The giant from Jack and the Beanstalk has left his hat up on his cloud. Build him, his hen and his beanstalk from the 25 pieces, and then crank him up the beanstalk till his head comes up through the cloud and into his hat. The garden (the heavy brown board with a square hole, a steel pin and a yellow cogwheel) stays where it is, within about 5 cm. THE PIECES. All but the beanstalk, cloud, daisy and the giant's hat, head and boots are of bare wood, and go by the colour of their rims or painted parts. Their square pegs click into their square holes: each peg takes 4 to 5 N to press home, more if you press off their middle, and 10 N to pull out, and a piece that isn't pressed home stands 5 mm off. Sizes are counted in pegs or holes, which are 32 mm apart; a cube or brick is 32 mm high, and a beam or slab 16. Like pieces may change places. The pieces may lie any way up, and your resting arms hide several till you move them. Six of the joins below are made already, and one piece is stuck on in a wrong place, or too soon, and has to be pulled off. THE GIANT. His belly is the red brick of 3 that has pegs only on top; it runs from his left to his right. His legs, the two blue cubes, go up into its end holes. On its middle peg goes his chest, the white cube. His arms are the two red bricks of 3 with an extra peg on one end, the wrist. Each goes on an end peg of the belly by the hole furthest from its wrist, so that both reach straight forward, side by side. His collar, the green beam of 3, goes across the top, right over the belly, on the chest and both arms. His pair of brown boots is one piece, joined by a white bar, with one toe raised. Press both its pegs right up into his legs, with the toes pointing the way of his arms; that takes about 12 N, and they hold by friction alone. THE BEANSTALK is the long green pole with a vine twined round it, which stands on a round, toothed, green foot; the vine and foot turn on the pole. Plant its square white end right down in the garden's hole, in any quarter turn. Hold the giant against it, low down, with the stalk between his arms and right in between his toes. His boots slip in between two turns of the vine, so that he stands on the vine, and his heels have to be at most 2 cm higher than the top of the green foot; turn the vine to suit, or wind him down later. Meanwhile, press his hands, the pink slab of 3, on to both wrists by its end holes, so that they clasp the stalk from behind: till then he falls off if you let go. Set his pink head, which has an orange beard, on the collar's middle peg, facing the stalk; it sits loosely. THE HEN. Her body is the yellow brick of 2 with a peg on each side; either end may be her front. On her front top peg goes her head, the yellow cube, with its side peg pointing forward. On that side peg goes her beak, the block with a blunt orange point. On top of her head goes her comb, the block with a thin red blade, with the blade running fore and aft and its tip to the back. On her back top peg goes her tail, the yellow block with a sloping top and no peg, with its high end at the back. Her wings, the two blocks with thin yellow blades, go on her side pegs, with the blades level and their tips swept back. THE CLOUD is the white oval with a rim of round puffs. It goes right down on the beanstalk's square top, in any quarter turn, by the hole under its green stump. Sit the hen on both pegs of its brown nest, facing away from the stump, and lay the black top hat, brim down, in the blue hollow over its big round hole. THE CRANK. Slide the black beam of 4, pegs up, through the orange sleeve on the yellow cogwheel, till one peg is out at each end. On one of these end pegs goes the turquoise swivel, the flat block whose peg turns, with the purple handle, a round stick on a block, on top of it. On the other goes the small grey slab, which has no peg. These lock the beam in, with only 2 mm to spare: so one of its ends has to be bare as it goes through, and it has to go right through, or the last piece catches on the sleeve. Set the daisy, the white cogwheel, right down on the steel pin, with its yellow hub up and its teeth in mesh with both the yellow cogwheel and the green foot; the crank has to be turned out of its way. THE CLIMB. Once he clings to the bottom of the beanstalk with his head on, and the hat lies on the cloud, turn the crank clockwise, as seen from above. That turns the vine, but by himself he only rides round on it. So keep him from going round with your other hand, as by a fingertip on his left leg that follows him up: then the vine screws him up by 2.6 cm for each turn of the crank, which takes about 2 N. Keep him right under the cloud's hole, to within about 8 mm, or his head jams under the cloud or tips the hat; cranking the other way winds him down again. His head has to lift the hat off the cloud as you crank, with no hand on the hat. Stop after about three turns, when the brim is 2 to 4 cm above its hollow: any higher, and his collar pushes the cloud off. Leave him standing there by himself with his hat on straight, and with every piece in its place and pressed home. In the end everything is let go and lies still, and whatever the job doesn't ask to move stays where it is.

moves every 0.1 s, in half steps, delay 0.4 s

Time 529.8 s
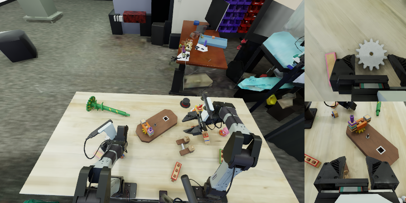C551 R550677343413549504504499600058 L433711336446570546568506573092

L513482491
L502492492
L499490496
L498488499
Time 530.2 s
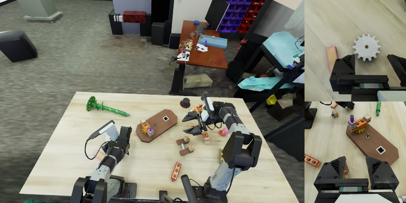C551 R550677343413549504504499600058 L439706334449571549571502570092

L500488500
L499486502
L499486502
L499486504
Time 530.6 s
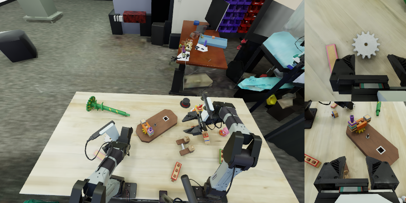C551 R550677343413549504504499600058 L440705332450572548571502571092

L499486504
L499486504
L499486504
L499486504
L499486504
L499488504
L499492502
L499496502
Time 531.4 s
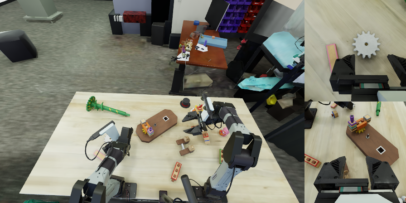C551 R550677343413549504504499600058 L440705332449572548571502571092

L499496502
L499496502
L499496502
L499496502
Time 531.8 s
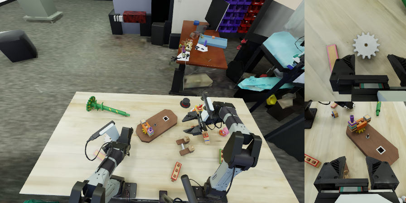C551 R550677343413549504504499600058 L440704332449570549570502571092

L499496502
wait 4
L490504506499488498500
L481510509499476498500
L474518526503466497500
L470524531505464495500
L472522534510466494500
L472520525509476496500
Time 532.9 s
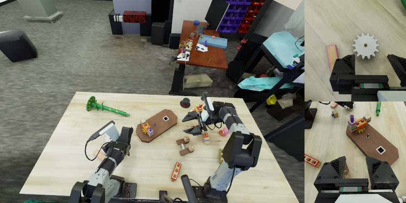C551 R550677343413549504504499600058 L440704333448570549569501572092

L475518516507484498500
L476522504502490501500
L479524500
L485526496
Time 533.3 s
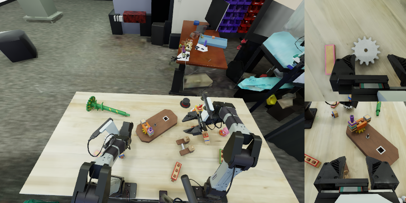C551 R550677343413549504504499600058 L437707338442571541557500582092

L486528490494498500500
L486534484489498501500
L485538479485498502500
L485540479485500502500
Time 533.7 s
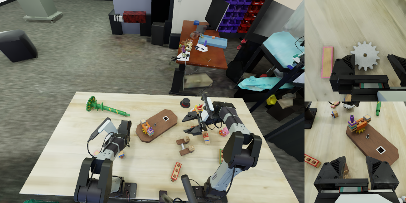C551 R550677343413549504504499600058 L434707340441570540553496585092

L489534480487500503500
L492530483489502501500
L496528484489502501500
L497528482489502501500
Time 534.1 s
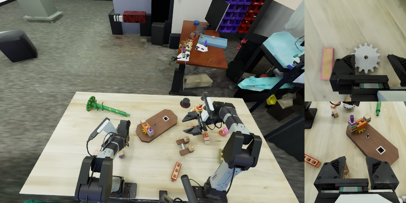C551 R550677343413549504504499600058 L432708340440570539551496586092

L497528482490500499500
L497528482490500499500
L497528482490500499500
L497528482490500499500
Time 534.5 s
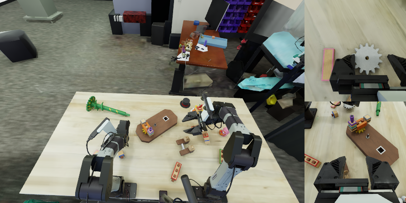C551 R550677343413549504504499600058 L431709340439570538551497586092

L497528482490500499500
L498524485492500500500
L501516490
L501506496
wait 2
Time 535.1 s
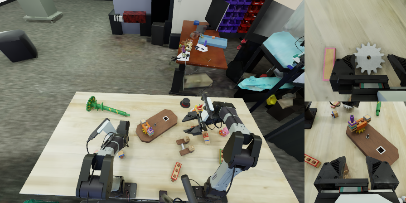C551 R550677343413549504504499600058 L431711339439571536551500586092

hold
hold
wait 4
L502500501500502500460
L502500501500502500460
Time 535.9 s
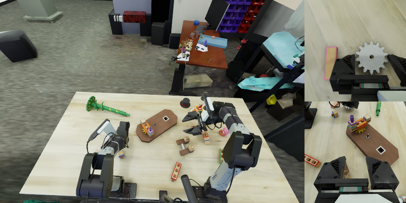C551 R550677343413549504504499600058 L431712338439571535551501586092

L502502501501500498460
L502502501501500498460
L502502501501500498460
hold
hold
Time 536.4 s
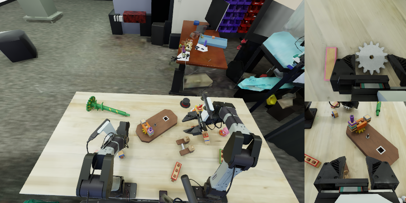C551 R550677343413549504504499600058 L431712338439571535552501586090

hold
hold
L500500500
hold
L500500500500500500514
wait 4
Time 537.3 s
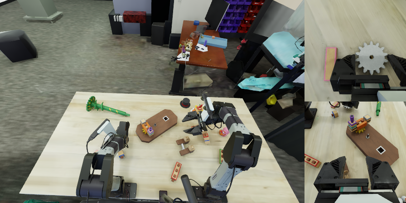C551 R550677343413549504504499600058 L430712338439571536551501586090

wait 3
L499500496498500501500
L498500491495498503500
L498500477491496504500
L498500464486494504500
L507484460488496505500
L518466466493496504500
L530448483503500503500
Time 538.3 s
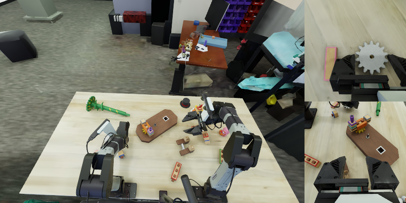C551 R550677343413549504504499600058 L431712338439571535551501586092

L533436501512500501500
L523444506512500501500
L513458506510498503500
L500472500505496504500
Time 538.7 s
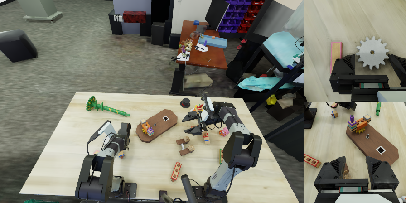C551 R550677343413549504504499600058 L433712332440574531552507585092

L498478501505496505500
L497476503505496505500
L496476505505496504500
L496476507505498504500
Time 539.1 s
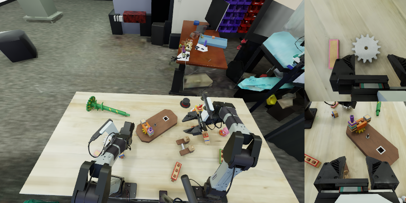C551 R550677343413549504504499600058 L437707333442573535554503584092

L496478507505498504500
L496478507505498504500
L498478508507498504500
L498478508507498504500
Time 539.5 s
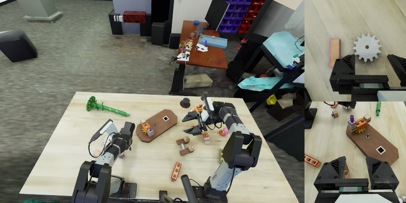C551 R550677343413549504504499600058 L438707333441573534553503585092

L496478507507498504500
L496478507505498504500
L496478507505498504500
L496478507505498504500
L496478507505498504500
L496478507507498504500
L496478507505498504500
L496484505505498504500
L497490503
L498492501
L499492502
L499492502
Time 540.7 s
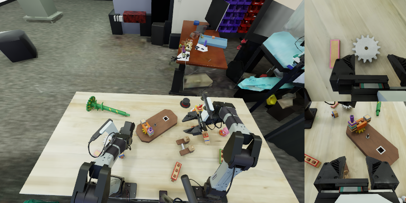C551 R550677343413549504504499600058 L437705333441572535553502585092

L499492502
L499494502
L499494502
L499494502
L494500498502508501500
L487506494502516501500
L483514510506524500500
L481524522509530498500
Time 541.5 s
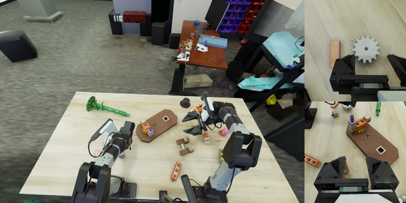C551 R550677343413549504504499600058 L437705333440572535553502585092

L493524531507528496500
L500522531504524495500
L503520528501516496500
L499526518499510498500
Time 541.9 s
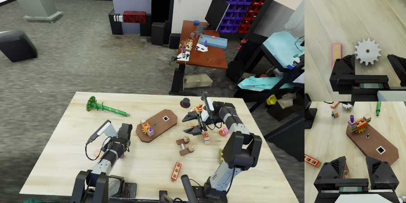C551 R550677343413549504504499600058 L434704333441570540556500583092

L497534510497508497500
L499534504495506496500
L498532501495504496500
L498530501495504496500
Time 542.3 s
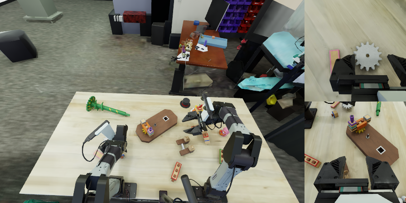C551 R550677343413549504504499600058 L432706336444569546562499578092

L497532497493504496500
L497532495493504496500
L501528496495504495500
L504526499495504495500
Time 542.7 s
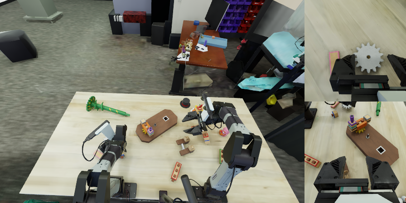C551 R550677343413549504504499600058 L431708336443569545563501578092

L506522500497504495500
L506522500497504495500
L506520500497504495500
L506520500497504495500
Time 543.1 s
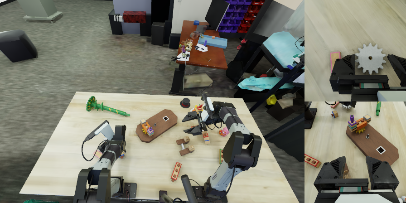C551 R550677343413549504504499600058 L430709336443570544562502578092

L506520500497504495500
L506520500497504495500
L506520500497504495500
L504520499497504495500
L502514499
L502506501
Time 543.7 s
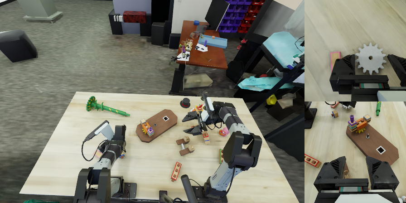C551 R550677343413549504504499600058 L430710336443570543562502578092

hold
hold
hold
hold
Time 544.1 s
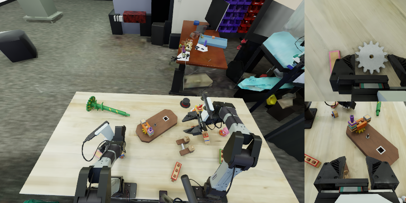C551 R550677343413549504504499600058 L430712335445572543563502577092

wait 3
L500500500500500500460
L500500500500500500460
L500500500500500500460
L500500500500500500460
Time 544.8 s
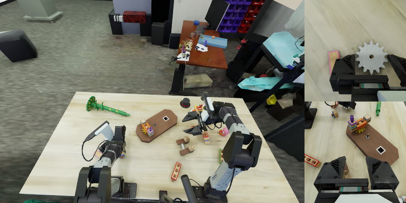C551 R550677343413549504504499600058 L430712335445572544564502577092

L500500500500500500460
hold
hold
hold
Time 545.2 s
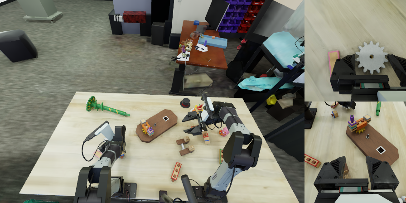C551 R550677343413549504504499600058 L430712335446572544564502577091

hold
hold
hold
L500500500500500500514
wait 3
L497502495498498501500
L496504491
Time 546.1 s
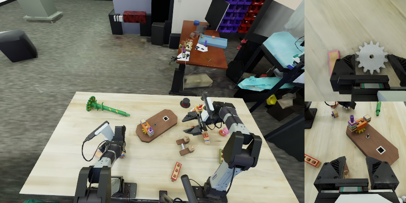C551 R550677343413549504504499600058 L430712335446572544564502577091

L497506474489496503500
L495506459484494504500
L505490454486494504500
L514470456490494506500
L524448474503496505500
L529436494510498503500
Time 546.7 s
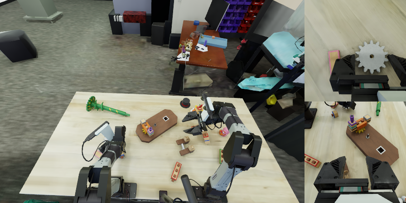C551 R550677343413549504504499600058 L430713334446572543564503577092

L518442501512498503500
L508456502510496503500
L499472496505494504500
L495478496503494505500
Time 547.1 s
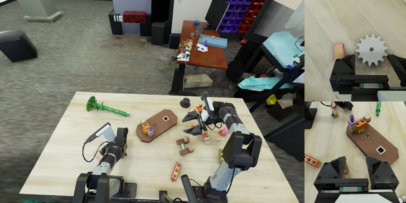C551 R550677343413549504504499600058 L434711330446574540565506576092

L496476499503496505500
L495476503505496505500
L495474503505496505500
L495474505505496505500
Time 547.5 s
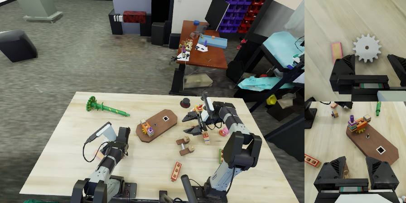C551 R550677343413549504504499600058 L436707330448574543565502576092

L495474505505496505500
L495474505505496505500
L495474505507496506500
L495474505505496505500
L495474505505496505500
L496474505505496505500
L496476505505496505500
L495476505505498505500
L495476505505498505500
L495476505505498505500
L495476505505496505500
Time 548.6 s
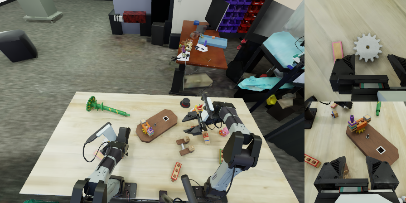C551 R550677343413549504504499600058 L436707329447574542565503576092

L495476505505496505500
L495476505505496505500
L495476505505498505500
L495476505505498505500
L495478503505498505500
L497482503505498505500
L497482503503498503500
L497484503
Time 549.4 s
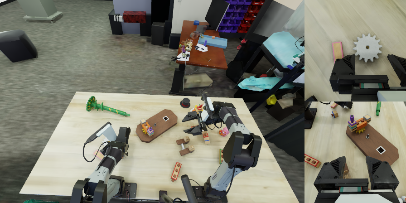C551 R550677343413549504504499600058 L436707330447573542564503576092

L497484503
L497484503
L491490502503506503500
L485496502503514503500
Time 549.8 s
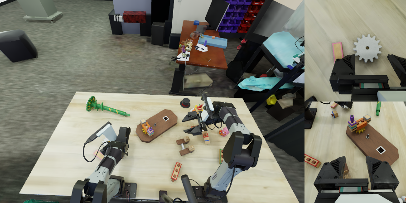C551 R550677343413549504504499600058 L436706330446573543564503576092

L482500520510524503500
L486508534513528499500
L497506541513528499500
L502506538511522499500
L502506530506516500500
L497512520502510501500
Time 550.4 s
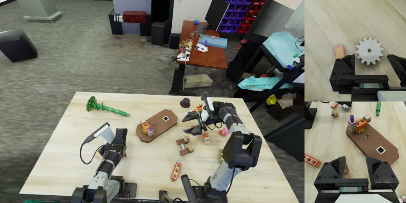C551 R550677343413549504504499600058 L433706330447571546567502574092

L495518511
L498516508
L499516504498502499500
L499514504
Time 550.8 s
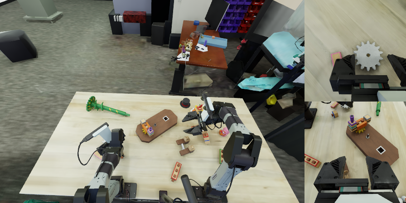C551 R550677343413549504504499600058 L431708333451570552573500569092

L496516501496500499500
L496512501
L498510501
L501506504
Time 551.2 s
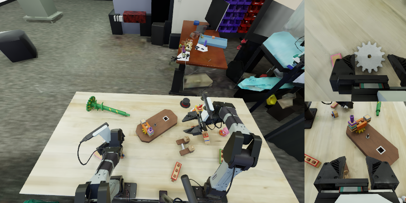C551 R550677343413549504504499600058 L431710333451571551573502568092

L501504504
L501504502
L501504502
L503504503
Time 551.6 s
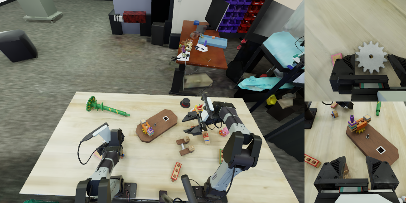C551 R550677343413549504504499600058 L430712333451571550573503568092

L503504503
L503504503
L501504502
L501504502
L502506501
L502506501
L502506501
L502506501
L502504501
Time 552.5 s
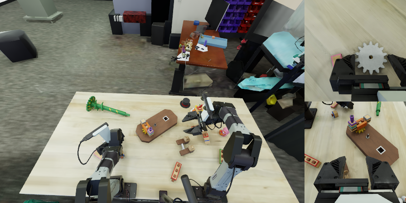C551 R550677343413549504504499600058 L430711334451571550573502568092

L502506501
L502506501
L502504501
L502504501
L502504501
L502504501
L502504501
L502504501
L502504499
L502504499
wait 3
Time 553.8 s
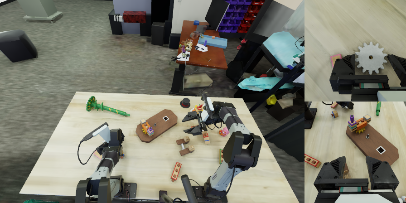C551 R550677343413549504504499600058 L430712334451571550573502568092

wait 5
L500500500500500500460
L500500500500500500460
L501504496496500499460
L501508490494500500460
L502514486492500498460
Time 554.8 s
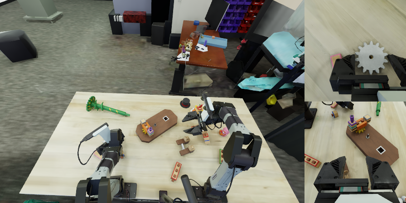C551 R550677343413549504504499600058 L430712334451571551573502568088

L511528474486502492463
L500500500500500500500
L500500500500500500504
L502500499
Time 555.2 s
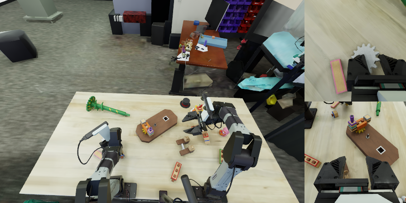C551 R550677343413549504504499600058 L427706337446564555572501569031

L507508496497502497505
L504506495
L502504494
L500504494
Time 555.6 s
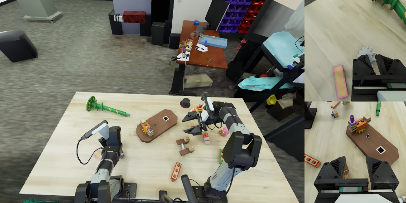C551 R550677343413549504504499600058 L425701339442558557571502570021

L500504494
L500504494
L500504494
L500504494
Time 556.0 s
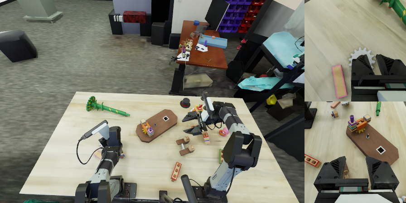C551 R550677343413549504504499600058 L426702339443559558572501569023

L499502496
L499502496
hold
hold
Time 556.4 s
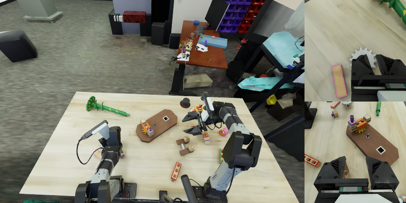C551 R550677343413549504504499600058 L426702339443559557572501569023

hold
hold
hold
hold
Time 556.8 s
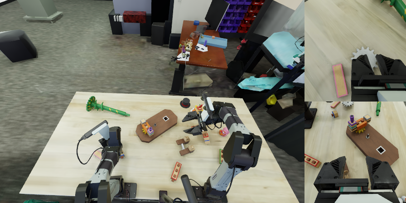C551 R550677343413549504504499600058 L426703339443560557572502570023

L500500500
hold
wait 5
L500494500500502500500
L499490502
